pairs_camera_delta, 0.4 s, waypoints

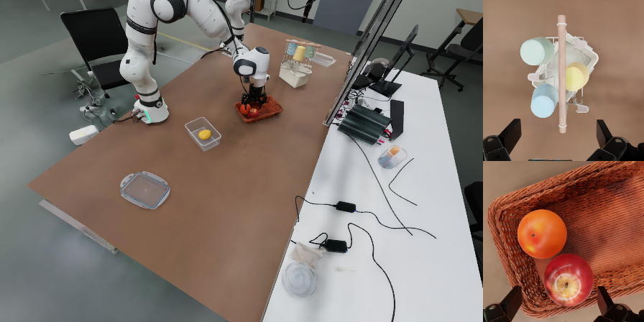R 70 -328 1206, -8 59 81, 98 -8 16, 88. L 418 -932 1271, -7 58 81, -34 75 -57, 88. Camera 868, 7 -59 -81

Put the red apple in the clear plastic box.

R: position x=+7 y=+26 z=+36 rotation rx=+0.1 ry=+0.5 rz=-0.4 grip=+1 | L: position x=+0 y=+0 z=+0 rotation rx=+0.1 ry=+0.0 rz=-0.1 grip=+1
